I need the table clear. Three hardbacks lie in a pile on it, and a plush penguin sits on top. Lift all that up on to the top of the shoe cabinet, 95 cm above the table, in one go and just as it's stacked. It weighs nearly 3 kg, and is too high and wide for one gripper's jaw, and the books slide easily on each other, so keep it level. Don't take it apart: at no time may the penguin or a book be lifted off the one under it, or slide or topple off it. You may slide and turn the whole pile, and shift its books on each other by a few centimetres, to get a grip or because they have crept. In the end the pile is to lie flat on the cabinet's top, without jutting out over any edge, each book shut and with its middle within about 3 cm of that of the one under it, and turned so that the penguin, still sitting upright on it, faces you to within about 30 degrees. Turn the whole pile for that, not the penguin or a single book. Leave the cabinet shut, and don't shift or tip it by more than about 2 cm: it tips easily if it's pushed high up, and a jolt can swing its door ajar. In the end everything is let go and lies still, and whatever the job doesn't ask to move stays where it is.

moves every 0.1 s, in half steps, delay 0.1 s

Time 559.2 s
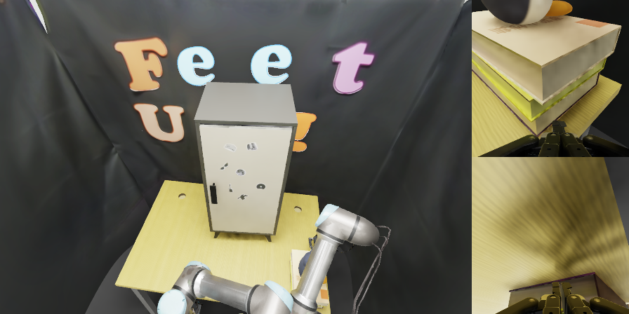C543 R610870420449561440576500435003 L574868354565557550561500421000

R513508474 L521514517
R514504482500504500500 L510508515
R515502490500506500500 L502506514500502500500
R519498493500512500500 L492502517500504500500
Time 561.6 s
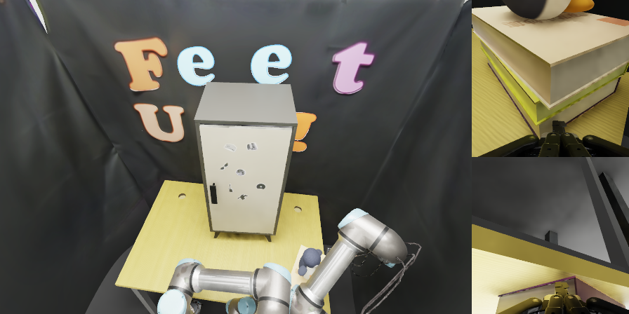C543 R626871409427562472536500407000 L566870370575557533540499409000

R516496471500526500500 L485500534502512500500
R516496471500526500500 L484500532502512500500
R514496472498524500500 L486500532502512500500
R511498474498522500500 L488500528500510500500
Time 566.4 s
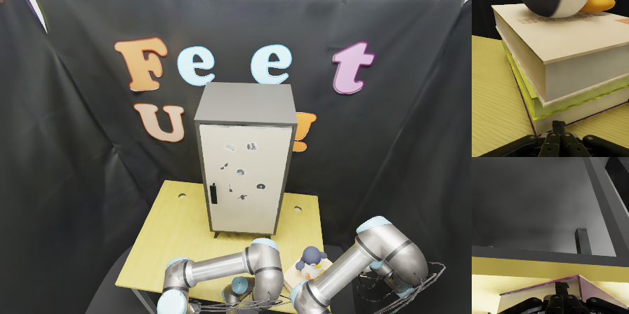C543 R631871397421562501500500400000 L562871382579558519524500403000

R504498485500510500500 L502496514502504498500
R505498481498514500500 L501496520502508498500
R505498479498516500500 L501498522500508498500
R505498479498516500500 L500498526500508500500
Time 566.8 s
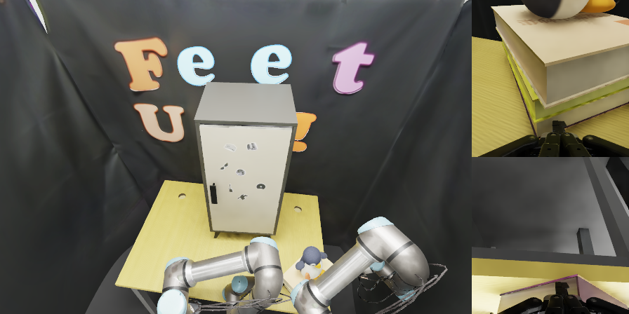C543 R632871395421562504495500400000 L562870383580557517521500402000

R503500477500518500500 L502498526500508500500
R503500477500518500500 L502498526500508500500
R503500475500518502500 L502496526500508500500
R501498476500516502500 L504496526500510500500
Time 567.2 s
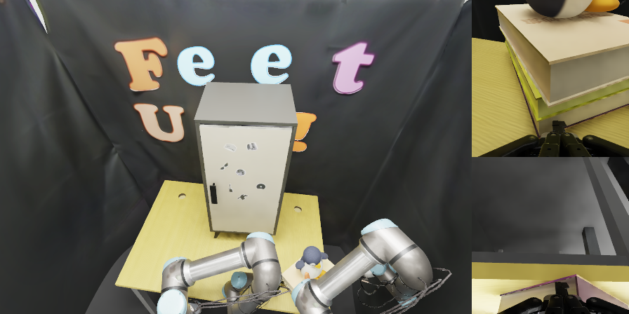C543 R632871393422562510488500401000 L562871385580558514518500402000

R501498476500516502500 L504496526502510498500
R501498476498516500500 L504496528502510498500
R499498476498516500500 L504496528502508498500
R498500474498518500500 L504496528500508500500
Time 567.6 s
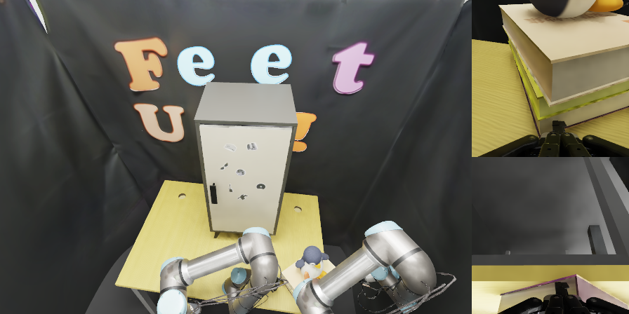C543 R633871391423562515482500402000 L562871388581558511514500401000

R498500474498518500500 L504496528500508500500
R496500474500518500500 L506496525500510500500
R496498474500518502500 L506496525500510500500
R497498476500516502500 L506496525502510498500
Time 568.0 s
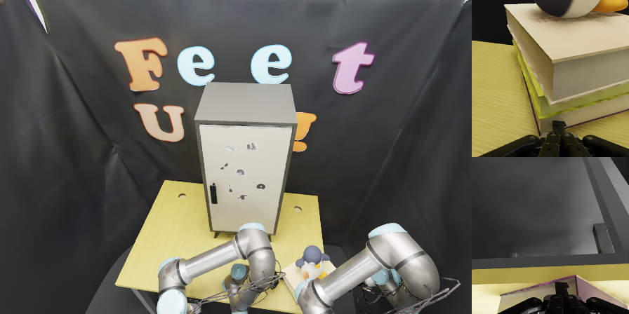C543 R633871388424562521473500404000 L562871391581558507510500400000

R495498477500516502500 L508494525502508498500
R495498477500516500500 L508494525502508498500
R495498477498516500500 L508494527500508498500
R494500475498518500500 L508494527500510500500
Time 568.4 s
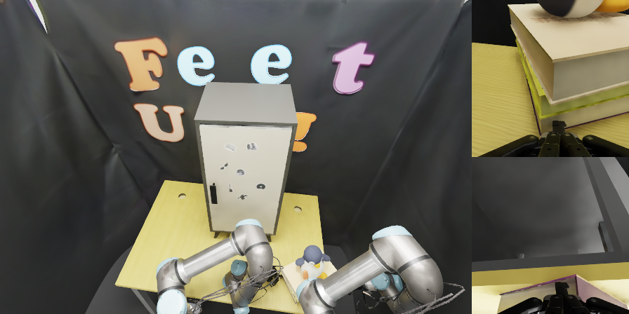C543 R633871385426562526468501405000 L563871393582558505506500400000

R494500475498518500500 L508496527500510500500
R492500475500518502500 L508496525500510500500
R492498475500518502500 L510496525502510498500
R493498477500516502500 L510494525502508498500
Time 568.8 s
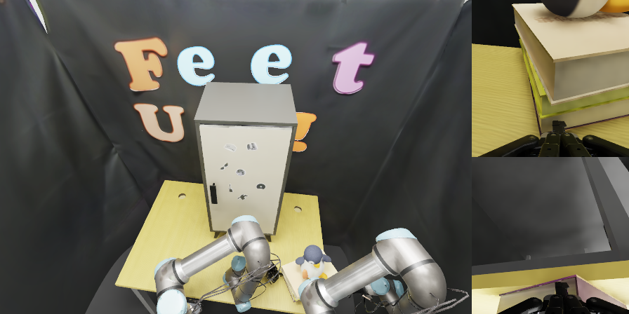C543 R633871382428562532460500408000 L563871397582558501502499400000

R491498477500516500500 L510494525502508498500
R491498477498516500500 L510494525500508498500
R491498477498516500500 L510494525500510500500
R491498477498518500500 L512494525500510500500
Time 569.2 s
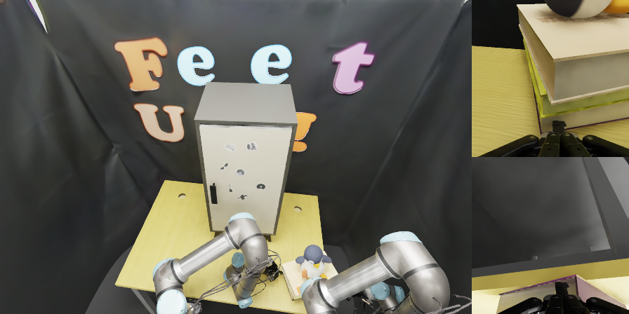C543 R632871380430562536454500411000 L564871399582558498498499400000

R490500475500518502500 L512496525500510500500
R488500475500518502500 L512496525502510500500
R489500477500518502500 L512496525502510498500
R487498478500516502500 L512494525502510498500
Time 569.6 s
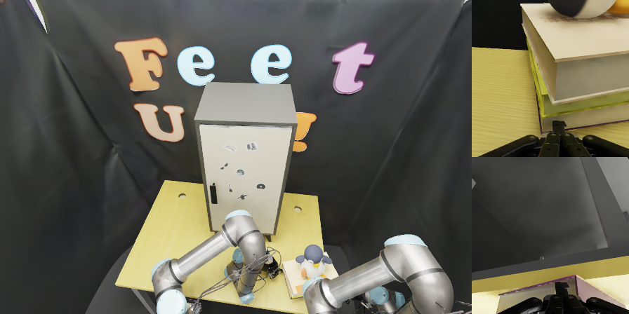C543 R632871377433562541448500414000 L565871401581558495494499400000

R487498478500516500500 L512494525500510498500
R487498478500516500500 L513494522500508498500
R487498478500516500500 L513494522500508500500
R487498478498518500500 L513494522500508500500
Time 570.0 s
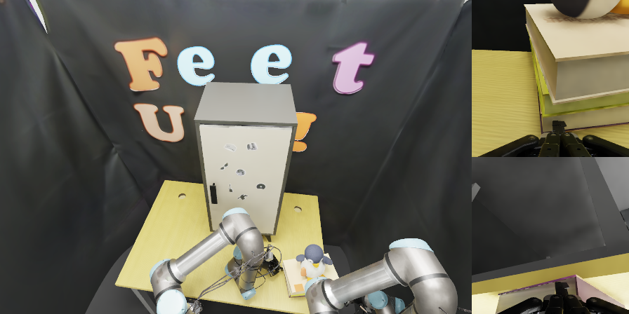C543 R631871375436562546443501418000 L566871404581558492491499400000

R485498478498518502500 L513494522502510500500
R485498480498518502500 L513494522502510500500
R485498480500516502500 L513494522502510498500
R486500484500514502500 L513494518500508498500
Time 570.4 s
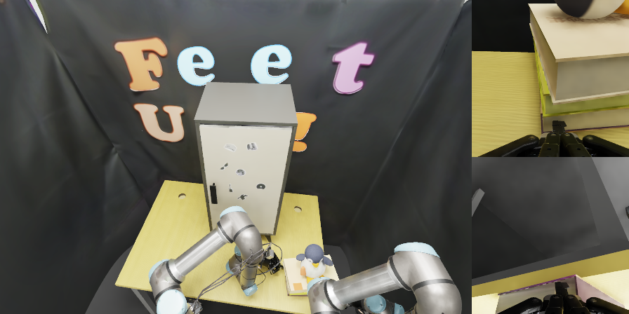C543 R629871372439562550437500423000 L567871406581558489487500401000

R488500486500512500500 L512496516500506498500
R488500489500508500500 L510496513
R491500491 L507496509
R491500495 L505496505
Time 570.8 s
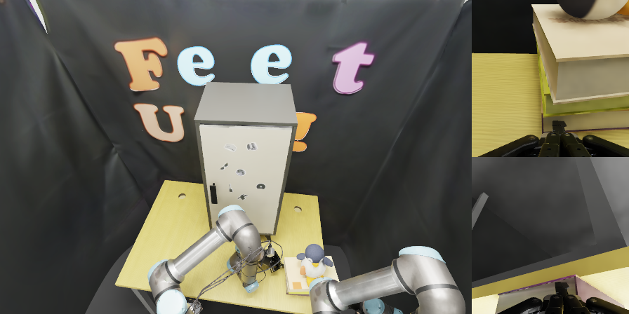C543 R629871371442562553433501426000 L568871408581557487485499401000

R494500497 L503496504
R494500499 L503496504
R494500499 L503496504
R494500499 L503496504
R494498499 L503496504
R494498499 L503496504
R494498499 L502496502
R500498498 L500496502
R506498497 L498496500
R520498501503502506500 L492496497502500500540
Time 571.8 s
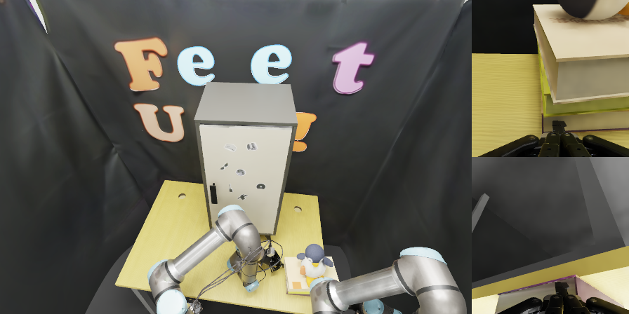C543 R628870370442562553433501426000 L568871408581557487484499401000

R537500505507504509500 L485496492502500500540
R553506519516508516540 L480498485502500500540
R561512530526510525540 L479498477500498500540
R558518542535512532540 L480498471500498500540
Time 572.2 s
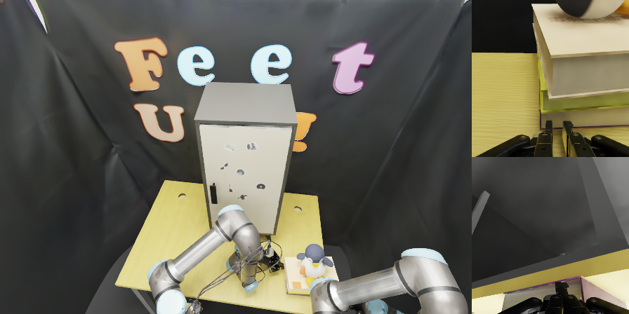C543 R633871371440557557432500427000 L566871407581558487484500401030

R553520549539514537540 L483500466500496500540
R546524554542516539540 L487500465500496500540
R538526555544516540540 L489502463500496502540
R528526557544516540540 L493504465500496502533
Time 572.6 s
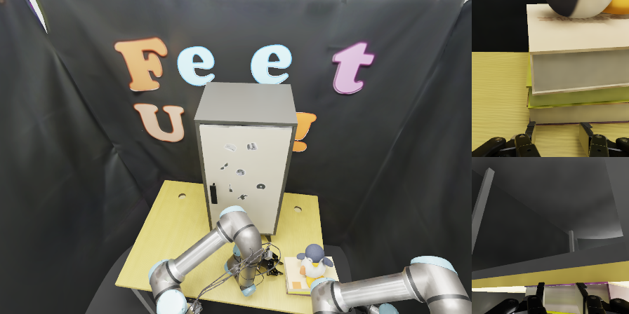C543 R639873378436537568428501431040 L564871403581558488486500401069

R522526557546514540540 L497504464500496502519
R514526559546514540540 L501504464500496502508
R508526557546514540532 L505504461500496500507
R500524557544512538517 L509506460500496500500
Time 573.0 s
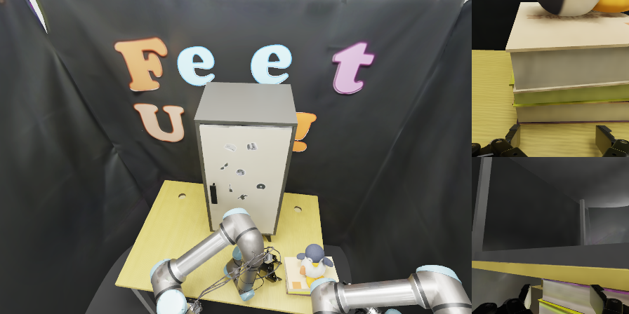C543 R641876384436512576423502436080 L564871398581558490488500401088

R494522555544512538508 L513506460500496500500
R485514551539510533506 L519506465
R478506545534508530500 L524506468500496502500
R476500534525506521500 L525506476
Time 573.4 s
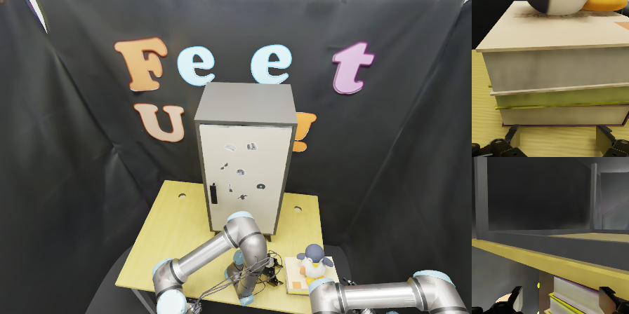C543 R640878391440489579421501439088 L566872394581558491489500401088

R477494523516504516500 L524504483
R484494512509502509500 L517502490
R489496508505502505500 L511502494
R494498503 L508502497
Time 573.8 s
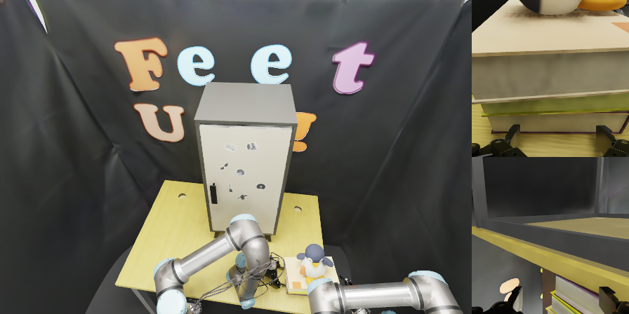C543 R637878394442480579420500441088 L568872392580559492490500400088

L504500499
hold
hold
hold
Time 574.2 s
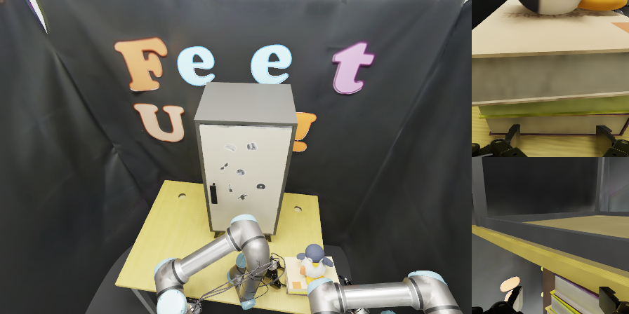C543 R637878394442479579419500441088 L569872392580559492490500400088

hold
L502500500
R500502500 L504500499
L508500499
L512500498
L516500498
L520500497
L522498497
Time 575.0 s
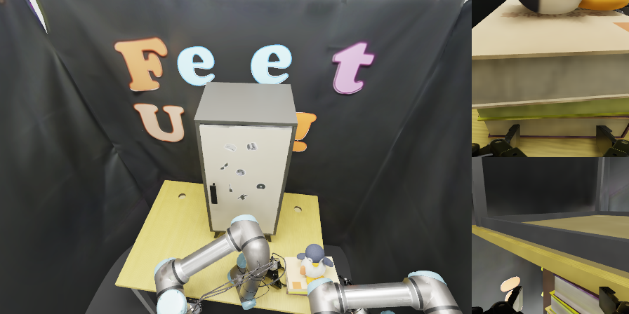C543 R637878394442479579419500441088 L570873392580559492490500400088

L524498497
L526498496
L526496498
L526496498
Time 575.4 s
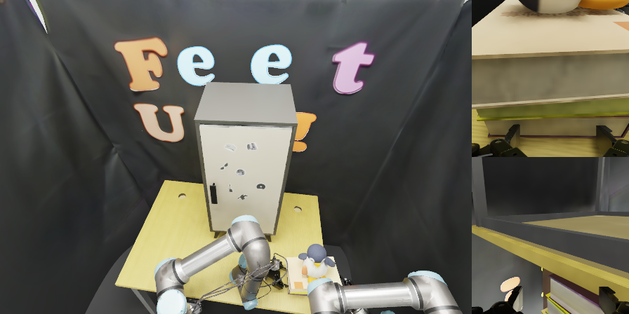C543 R637878394442479579419500441088 L573873391580559492490500400088

L526496498
L526498496
L526498496
L526498496
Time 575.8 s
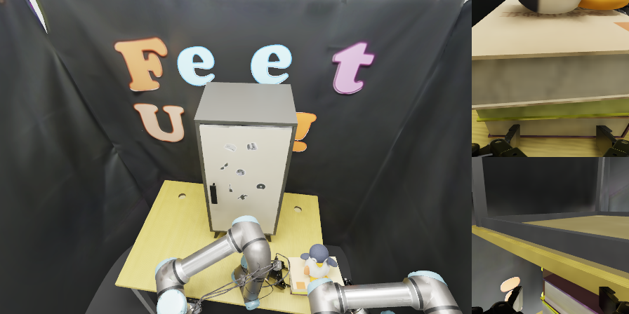C543 R637878394442479579419500441088 L575873391580559492490500400088

L526498496
L500500500
hold
L494498501
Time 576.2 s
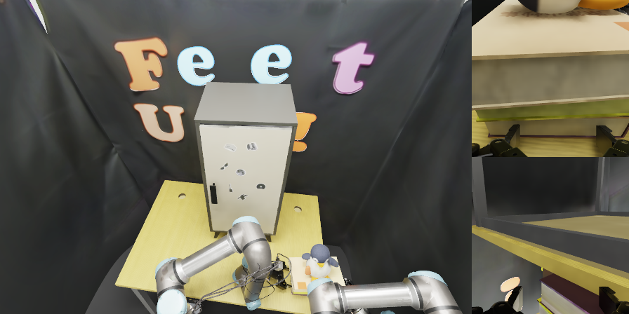C543 R637878394442479579419500441088 L577873391580559492490500400088

L492498501
L492498501
L494500501
L496500501
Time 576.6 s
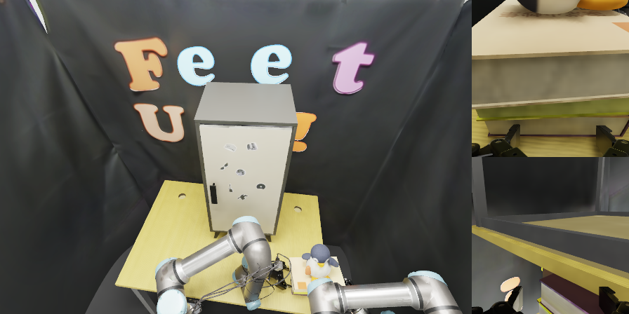C543 R637878394442479579419500441088 L576873391580559492490500400088

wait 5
L504500499
L510500499
L520500497
L528500498
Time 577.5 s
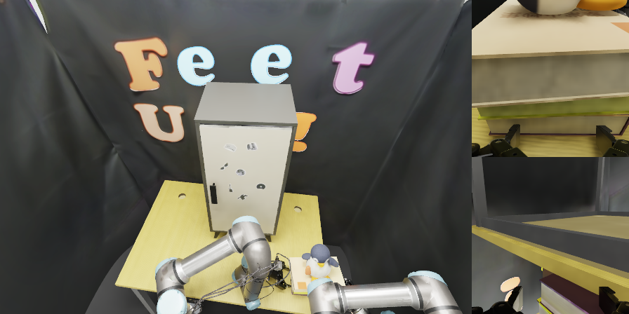C543 R637878394442479579419500441088 L576872391580559492490500400088

L538500495
L542500494
L548498493
L555500492
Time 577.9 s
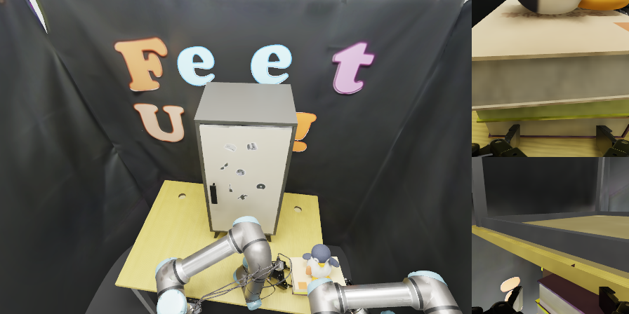C543 R637878394442479579419500441088 L579873391580559492490500400088

L557498492
L559498492
L572498492
L569498490
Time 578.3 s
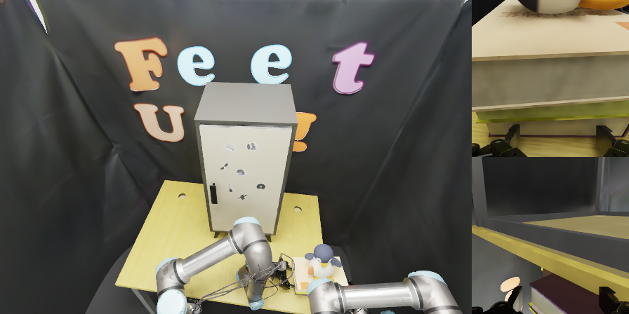C543 R637878394442479579419500441088 L582873391580559492490500400088

L571498490
L569498488
L579498489
L575498488
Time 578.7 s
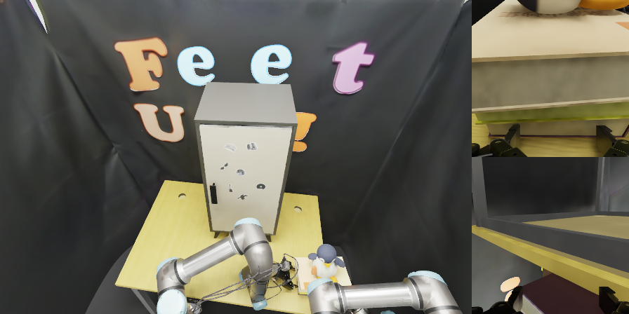C543 R637878394442479579419500441088 L587873390580559492490500400088

L571500488
L583498488
L577498485
L581498487
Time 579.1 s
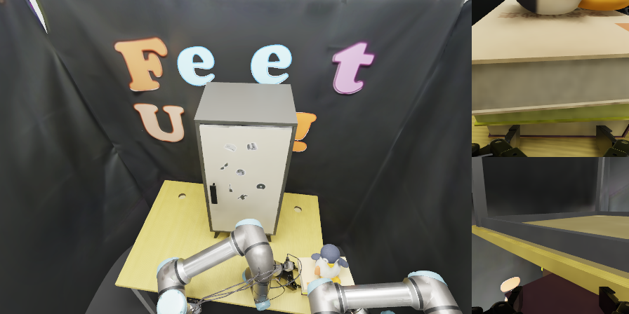C543 R637878394442479579419500441088 L592873390580559492490500400088

L573498486
L579498487
L571498486
L569500488
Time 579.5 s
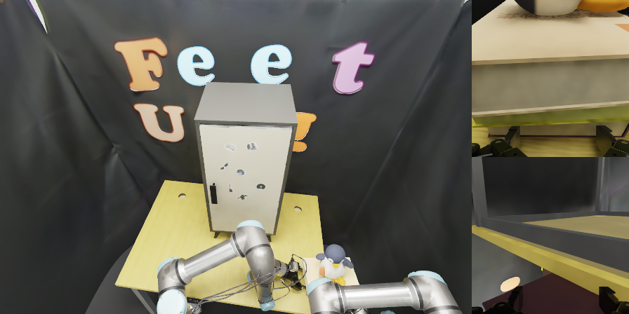C543 R637878394442479579419500441088 L596873390580559492490500400088

L581500487
L575498486
L553500489
L541500492
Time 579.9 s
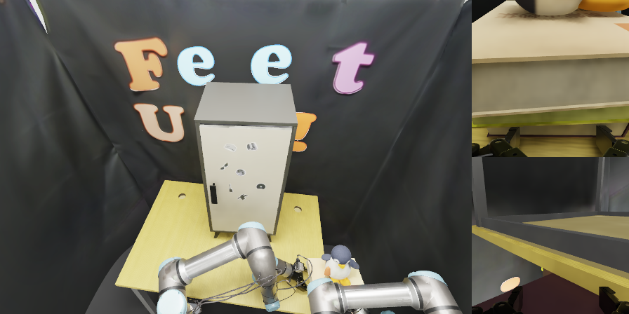C543 R637878394442479579419500441088 L605873389580559492490500400088

L535500493
L529500494
L527500494
L527500494
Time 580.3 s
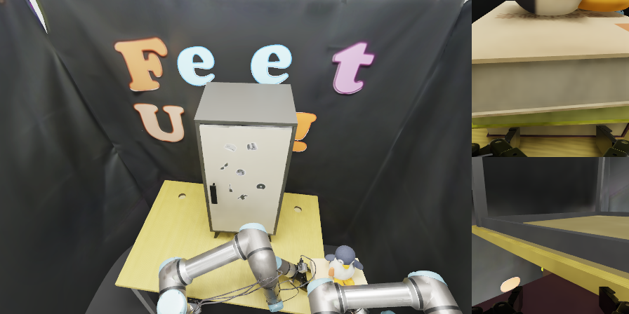C543 R637878394442479579419500441088 L609873388580559492490500400088

L525500494
L527500494
L533500493
L531500492
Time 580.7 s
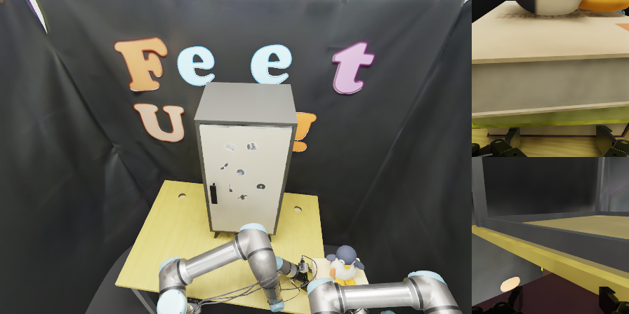C543 R637878394442479579419500441088 L611873388580559492490500400088

L527500492
L521500493
L517500494
L516498496
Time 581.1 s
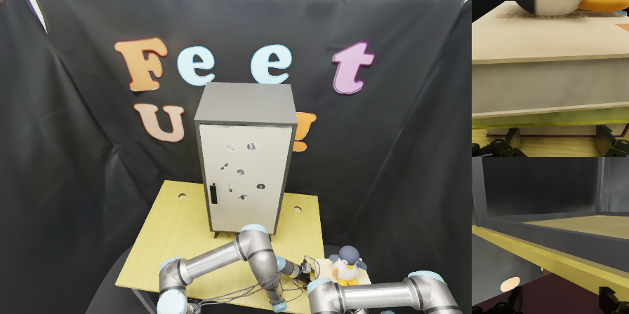C543 R637878394442479579419500441088 L614873388580559492490500400088

L514500496
L514500496
L512500496
L511500494
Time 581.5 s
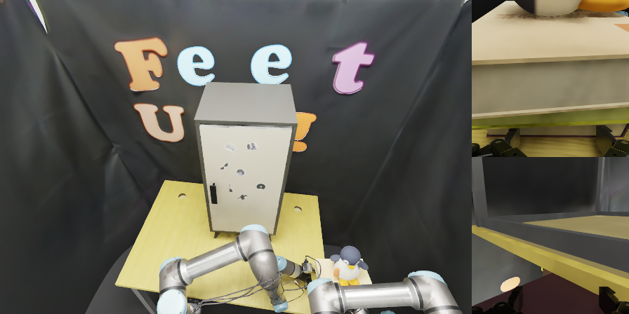C543 R637878394442479579419500441088 L615873388580559492490500400088

L511500494
L511500494
L511500494
L511500494
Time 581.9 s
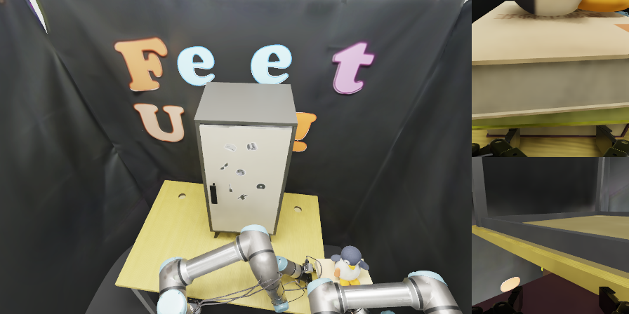C543 R637878394442479579419500441088 L616873388580559492490500400088

L512500496
L512500496
L512500496
L509498495
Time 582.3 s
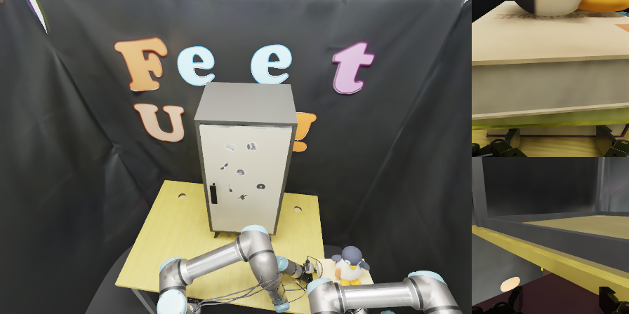C543 R637878394442479579419500441088 L617873388580559492490500400088

L507498495
L505498495
L505500495
L503500495
L500500500
hold
L498500500
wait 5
R500492500 L494496501
R500486500 L488492502
R500468500 L476482501
